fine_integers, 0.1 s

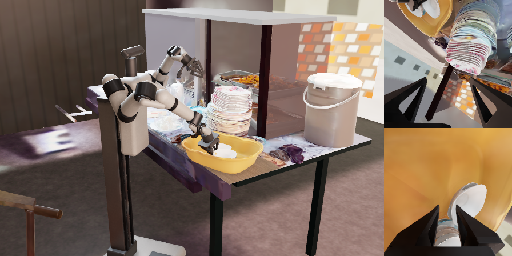R 424 8 39, 18 40 -90, 38 81 44, 35. L 278 256 374, 78 2 -63, -34 85 -40, 89. Camera 913 -1656 799, -32 88 -34, 94 34 0
42364,778,3915,6494,29074,6714,3507,27818,25612,37428,-6251,21766,-2737,8939

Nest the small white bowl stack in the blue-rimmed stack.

42748,1017,3867,6469,28908,6770,3600,27833,25627,37412,-6262,21759,-2721,8924
